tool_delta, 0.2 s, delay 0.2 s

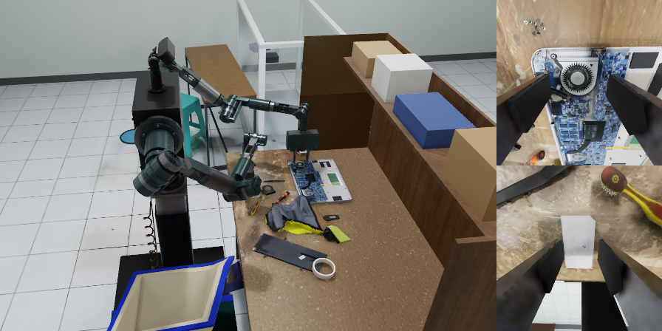R -6 1262 1639, 0 100 0, 14 0 -99, 37. L 260 1247 1878, 0 100 0, 100 0 9, 58. Camera 1294, 0 56 83, 100 0 0

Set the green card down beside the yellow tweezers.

R526542478506493492499 L500500500500500500499
